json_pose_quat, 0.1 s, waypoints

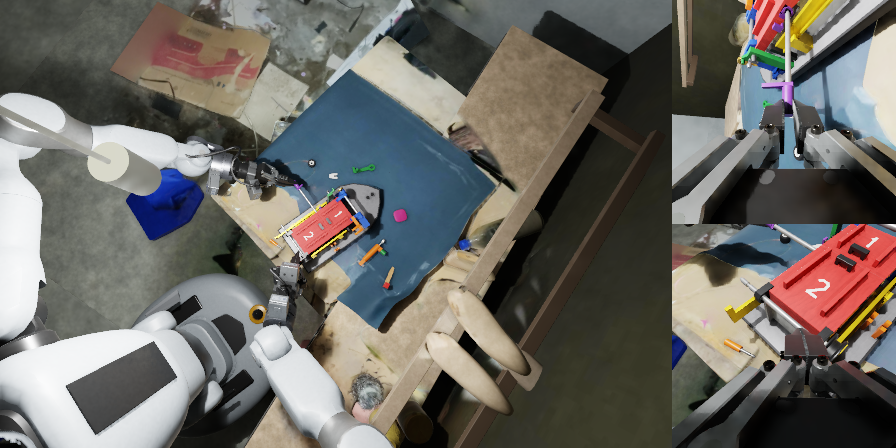R 404 64 66, 56 55 -63, 70 -71 0, 0. L 515 245 62, 65 -65 -39, -50 3 -87, 10. Camera 463 -40 1087, 8 11 -99, 81 -59 0
{"right": {"position": [0.404, 0.064, 0.066], "rotation": [0.163, -0.834, -0.343, -0.400], "gripper": 0.000}, "left": {"position": [0.515, 0.245, 0.062], "rotation": [0.121, -0.442, 0.707, -0.538], "gripper": 0.010}}

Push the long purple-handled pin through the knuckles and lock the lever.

{"right": {"rotation": [0.165, -0.832, -0.346, -0.401]}, "left": {"position": [0.515, 0.241, 0.063], "rotation": [0.121, -0.441, 0.707, -0.539], "gripper": 0.000}}
